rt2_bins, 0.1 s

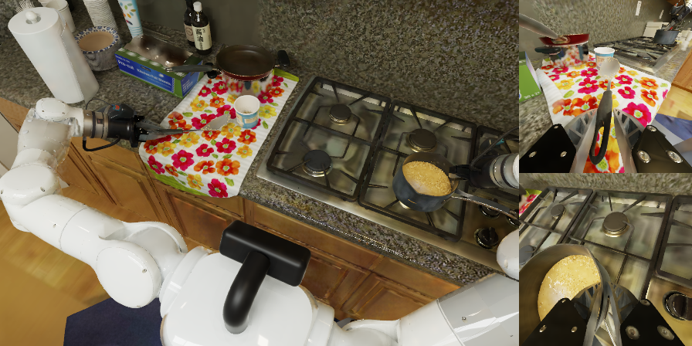R 586 -333 125, 41 34 -85, 40 -90 -17, 6. L 420 515 67, 63 -62 -47, -70 -72 0, 25. Camera -99 -67 886, 51 24 -83, 42 -91 0

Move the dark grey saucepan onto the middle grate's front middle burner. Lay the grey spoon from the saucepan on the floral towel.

0 128 128 127 128 128 128 255 128 128 128 128 128 128 255
